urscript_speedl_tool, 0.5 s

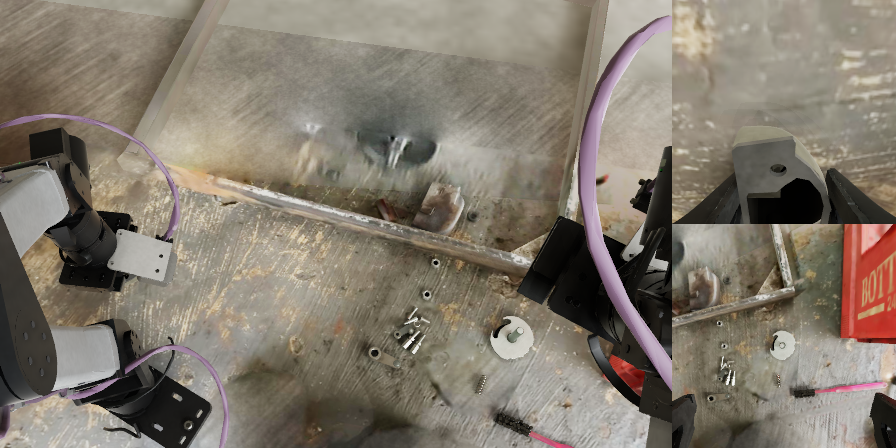R 231 477 159, 22 88 42, 86 2 -50, 90. L -300 764 279, 0 100 -1, -11 -1 -99, 39. Camera 796, 0 91 42, 100 0 0

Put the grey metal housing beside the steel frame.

speedl(in_tool([0.000, 0.000, 0.000, 0.00, 0.00, 0.00]), a=5) # right
rq_move(0) # right
speedl(in_tool([0.000, 0.002, 0.005, 0.00, 0.01, -0.01]), a=5) # left
rq_move(97) # left
